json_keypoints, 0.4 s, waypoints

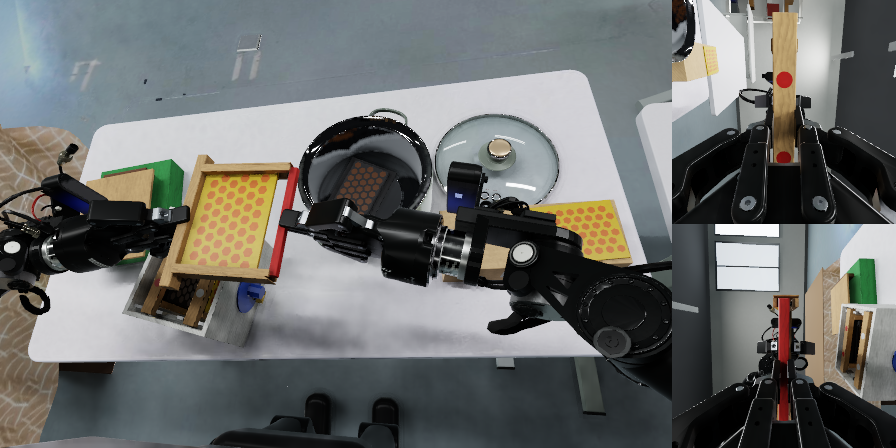R 335 -55 330, 21 98 -6, 1 -6 -100, 9. L 338 89 319, 22 -97 8, 0 8 100, 20. Camera 166 -195 726, 38 20 -90, 10 -98 -18
{"right": {"points": [310.0, -172.5, 337.3, 334.8, -54.4, 344.9, 335.1, -56.2, 315.8]}, "left": {"points": [312.3, 206.1, 308.8, 338.3, 91.1, 338.7, 338.1, 87.7, 298.4]}}

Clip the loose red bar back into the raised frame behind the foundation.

{"right": {"points": [309.1, -160.3, 333.1, 333.5, -42.5, 336.0, 333.5, -43.7, 316.0]}, "left": {"points": [312.1, 206.2, 307.8, 338.1, 90.2, 327.1, 338.0, 88.6, 307.2]}}
